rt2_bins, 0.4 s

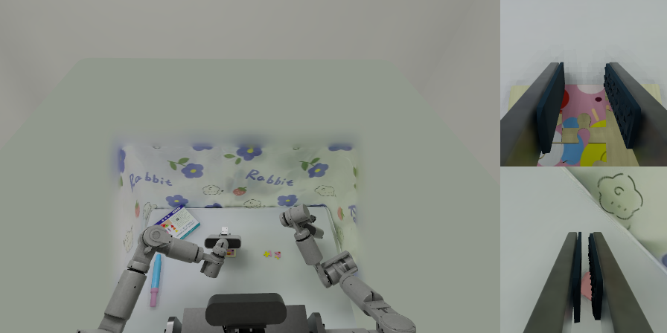R 521 -353 110, 27 -60 -75, -71 -65 26, 4. L 545 83 19, 62 -2 -78, -4 -100 0, 27. Camera -101 11 1239, 68 -4 -74, -3 -100 2

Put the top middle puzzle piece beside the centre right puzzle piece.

0 128 128 128 128 128 128 245 123 114 140 130 136 105 196
